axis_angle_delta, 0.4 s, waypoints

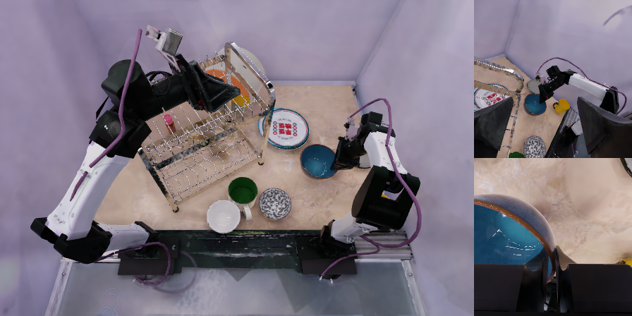R 276 -358 100, 27 17 -95, -19 -96 -22, 7. L 255 32 530, 51 -85 9, -78 -42 47, 88. Camera -172 8 955, 49 0 -87, 0 -100 0

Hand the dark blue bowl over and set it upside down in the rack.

right position: 0.0 3.0 1.0; rotation: 0.92 -0.31 -0.24 8.1; gripper: 0.0
left position: 0.2 0.2 0.0; rotation: -0.50 0.61 0.62 5.1
